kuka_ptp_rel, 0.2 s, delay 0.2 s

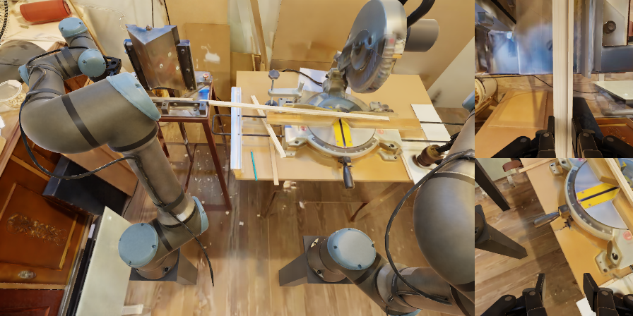R joints -133 -84 -102 -93 111 -112, 268 -609 285, 16 38 -91, 92 -39 0, 48. L joints -56 -112 -87 -69 91 125, 598 552 165, 0 0 -100, -100 2 0, 22. Camera -144 33 978, 49 -1 -87, 1 -100 2

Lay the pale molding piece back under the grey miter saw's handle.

R: GRIP(48.2)
L: PTP_REL {A1 -0.03, A2 0.38, A3 1.15, A4 -1.52, A5 -0.05, A6 -0.04}
L: GRIP(0.4)
